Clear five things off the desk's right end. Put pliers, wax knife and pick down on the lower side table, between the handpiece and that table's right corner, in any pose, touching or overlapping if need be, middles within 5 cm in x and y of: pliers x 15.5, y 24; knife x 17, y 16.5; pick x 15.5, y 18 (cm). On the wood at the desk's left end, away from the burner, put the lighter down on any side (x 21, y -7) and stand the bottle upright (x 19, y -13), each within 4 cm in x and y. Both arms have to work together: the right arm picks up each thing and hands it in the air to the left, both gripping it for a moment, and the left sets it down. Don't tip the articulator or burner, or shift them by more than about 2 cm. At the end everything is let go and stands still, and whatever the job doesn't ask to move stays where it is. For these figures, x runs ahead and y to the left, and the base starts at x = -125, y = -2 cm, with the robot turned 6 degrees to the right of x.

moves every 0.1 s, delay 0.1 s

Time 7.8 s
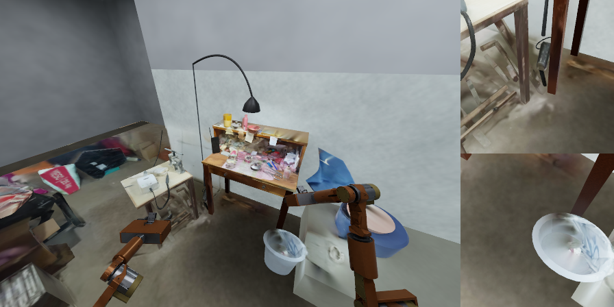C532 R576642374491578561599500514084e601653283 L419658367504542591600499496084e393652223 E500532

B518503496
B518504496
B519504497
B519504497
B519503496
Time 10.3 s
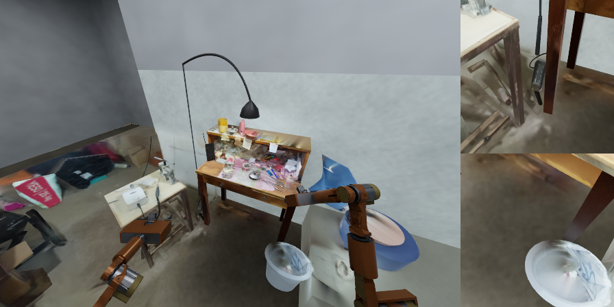C532 R574636370491578561599500515084e599648280 L417653362503542591600499497084e391646219 E500532

B519503497
B519503497
B519503497
B519503496
B519503496
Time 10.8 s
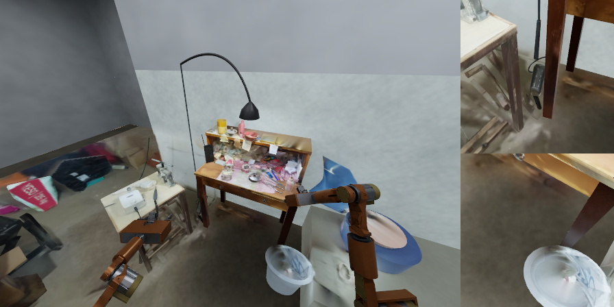C531 R576638370490578561599500515084e602649279 L419654361503542591600500497084e394648217 E500532

B519503496
B519503496
B519503497
B519503497
B519503497
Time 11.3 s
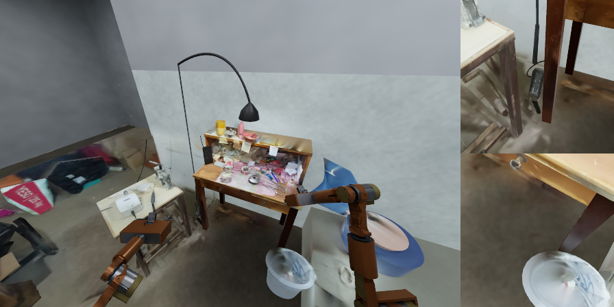C531 R574637373490578561599500515084e600648282 L417653364503542591600500497084e392646220 E500532

B519503496
B519503496
B519503497
B518503497
B518503496
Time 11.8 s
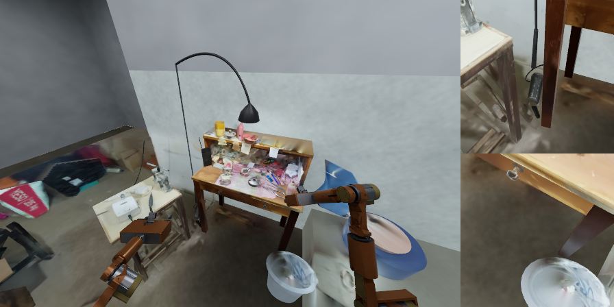C531 R573639371490578561599500515084e599650281 L416655363503542591600500497084e391648219 E500532

B518503496
B519503496
B519503497
B519503497
B519503497
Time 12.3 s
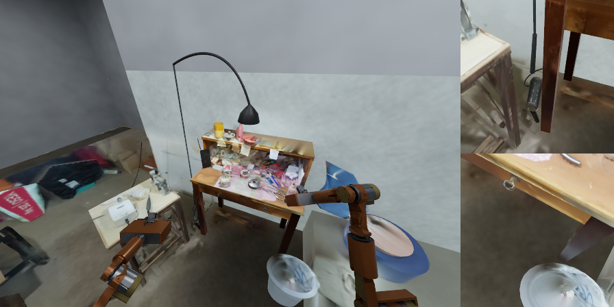C532 R574638371491578561599500514084e598649281 L417654365504542591600500496084e389648222 E500532

B519503496
B519503496
B519503496
B519502497
B519502497
